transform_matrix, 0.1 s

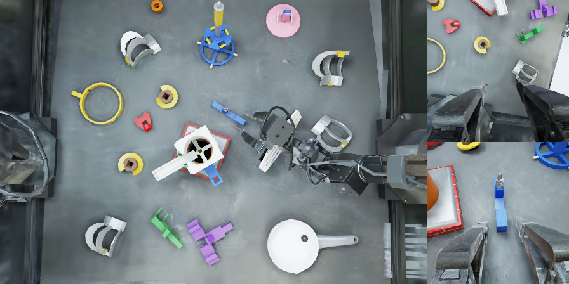R 83 -67 18, 48 73 -49, 84 -54 2, 32. L -30 283 251, -8 -47 -88, -92 -30 24, 35. Camera -4 6 721, 6 0 -100, 0 -100 0
right matrix: 0.253 0.839 0.482 0.083 0.416 -0.544 0.728 -0.067 0.873 0.016 -0.487 0.018; gripper: 0.032
left matrix: 0.376 -0.923 -0.080 -0.030 -0.833 -0.298 -0.467 0.283 0.407 0.242 -0.881 0.251; gripper: 0.035

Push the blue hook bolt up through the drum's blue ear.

right matrix: 0.258 0.843 0.472 0.087 0.403 -0.537 0.741 -0.061 0.878 -0.001 -0.478 0.020; gripper: 0.031
left matrix: 0.378 -0.923 -0.077 -0.029 -0.841 -0.307 -0.447 0.282 0.388 0.233 -0.891 0.247
